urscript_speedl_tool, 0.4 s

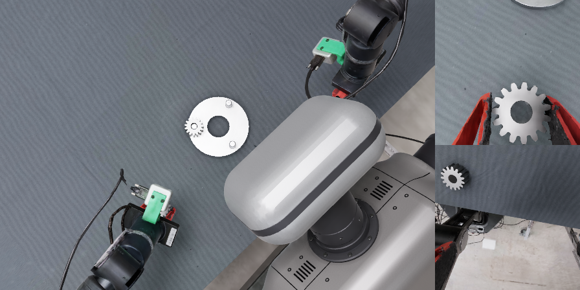R 272 1031 293, 12 98 -16, 58 6 81, 96. L -116 1120 59, 22 83 51, 92 -1 -38, 42. Camera 1207, 0 99 17, 100 0 0

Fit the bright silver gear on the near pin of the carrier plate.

speedl(in_tool([0.000, 0.000, 0.000, 0.00, 0.00, 0.00]), a=5) # right
rq_move(0) # right
speedl(in_tool([0.001, -0.002, 0.000, 0.00, 0.00, 0.00]), a=5) # left
rq_move(255) # left
